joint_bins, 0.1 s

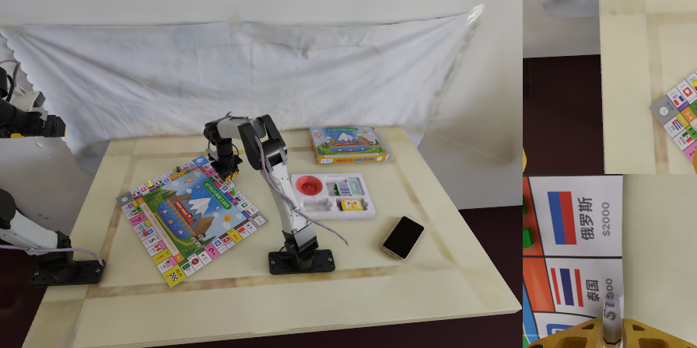R joints 33 129 100 -63 0 -3, 356 -120 26, -2 -2 -100, 59 -80 0, 9. L joints 12 76 99 -83 7 11, 275 390 328, 52 0 -85, -1 -100 0, 94. Camera -437 -198 863, 70 -4 -72, -5 -100 1

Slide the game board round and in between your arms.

128 136 141 122 128 114 6 128 128 128 128 128 128 255
